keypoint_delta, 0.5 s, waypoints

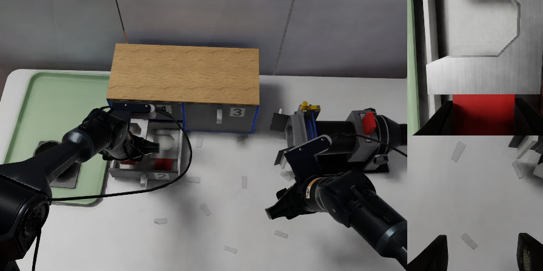R 179 782 256, -15 94 30, 90 0 43, 49. L -178 885 393, 1 98 21, 100 0 -5, 40. Camera 956, 0 90 45, 100 0 0

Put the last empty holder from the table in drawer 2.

L501521498459500503538500499
